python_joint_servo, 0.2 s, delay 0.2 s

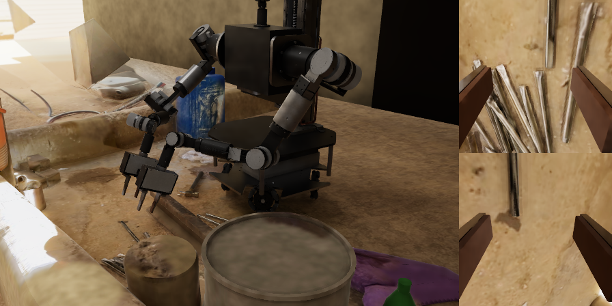R joints 145 -96 -141 -57 22 79 -47, 661 -88 145, 42 6 -90, 91 2 42, 50. L joints -115 -106 149 -67 7 79 27, 658 73 145, 42 -4 -91, -91 -2 -42, 49. Torso joints 66. Base. Camera 1214 1572 944, -50 -80 -34, -85 53 0
right.servo_j([2.529, -1.668, -2.456, -0.990, 0.383, 1.374, -0.813])
right.gripper.move(0.050)
left.servo_j([-2.012, -1.855, 2.609, -1.163, 0.119, 1.377, 0.478])
left.gripper.move(0.049)
torso.move(0.066)
base.move(0.000, 0.000, 0.000)

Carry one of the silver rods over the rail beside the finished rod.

right.servo_j([2.530, -1.667, -2.455, -0.995, 0.384, 1.378, -0.813])
right.gripper.move(0.051)
left.servo_j([-2.013, -1.855, 2.610, -1.168, 0.119, 1.381, 0.479])
left.gripper.move(0.050)
